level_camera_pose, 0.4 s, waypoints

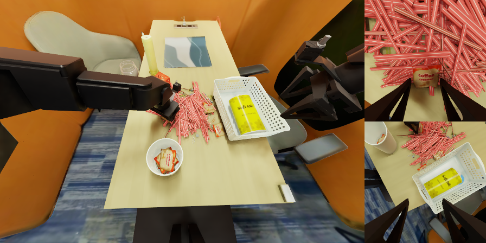R 265 224 184, -34 93 15, 40 0 92, 69. L -60 420 279, 6 99 9, 83 0 -56, 59. Base. Camera 444, 1 86 51, 100 -1 0
R566556296466593515540500592069 L485605320506599509583500444059 B500500500

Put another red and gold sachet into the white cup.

R566556296466593515540500592068 L485605320507599509583500444050
